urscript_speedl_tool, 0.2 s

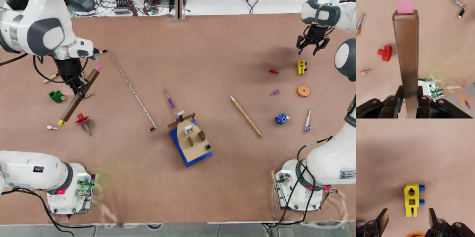R 683 947 714, 9 96 -28, 98 -14 -16, 63. L -382 719 362, -10 93 -35, 85 -10 -52, 22. Camera 1042, -1 94 34, 100 1 0

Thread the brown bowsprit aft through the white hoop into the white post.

speedl(in_tool([0.000, 0.000, 0.000, 0.00, 0.00, 0.00]), a=5) # right
rq_move(65) # right
speedl(in_tool([-0.058, -0.004, -0.181, 0.30, 0.02, 0.65]), a=5) # left
rq_move(255) # left
